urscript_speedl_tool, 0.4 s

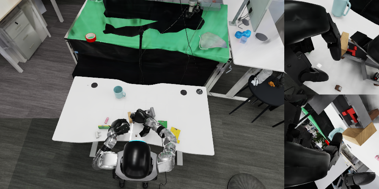R -3 1170 500, 3 82 57, -99 -4 10, 83, tips -14 35 131, -15 129 130, -48 45 63. L -85 1149 395, 61 78 -9, -12 -2 -99, 35, tips 5 -67 132, 5 -106 131, -40 -46 63. Camera 1255, 1 86 51, 100 -2 0

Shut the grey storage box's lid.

speedl(in_tool([0.000, 0.003, -0.001, -0.01, -0.01, 0.00]), a=5) # right
rq_move(39) # right
set_thumb([0.000, 0.000, 0.000]) # right
set_index([0.000, 0.000, 0.000]) # right
set_middle([0.000, 0.000, 0.000]) # right
speedl(in_tool([0.000, 0.000, 0.000, 0.00, 0.00, 0.00]), a=5) # left
rq_move(153) # left
set_thumb([0.000, 0.000, 0.000]) # left
set_index([0.000, 0.000, 0.000]) # left
set_middle([0.000, 0.000, 0.000]) # left
